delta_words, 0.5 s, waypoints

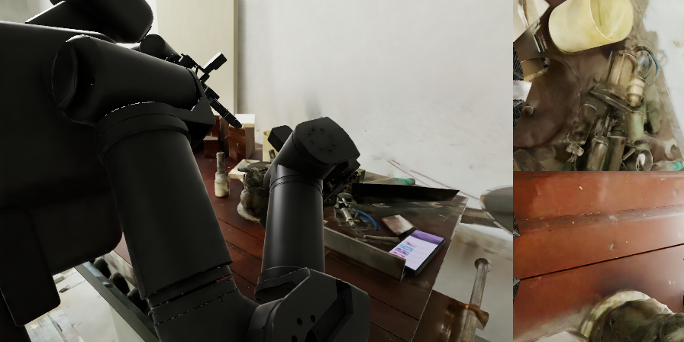R 39 385 588, -36 82 44, 77 0 64, 36. L -63 253 991, 66 71 23, 31 1 -95, 18. Camera 478, 0 39 92, 100 0 0

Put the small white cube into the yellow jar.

R right 0 tipaway 0 open 1 L right 103 down 37 away 152 ccw 23 tipright 1 close 14
